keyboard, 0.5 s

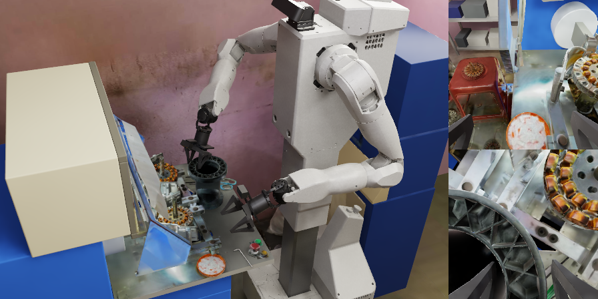R -122 1206 1660, -27 90 -34, -79 0 62, 51. L 15 1161 1265, -88 37 -32, -34 0 94, 90. Camera 1374, 0 56 83, 100 0 0

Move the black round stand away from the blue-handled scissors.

R> d8 r4 x33 L> x1
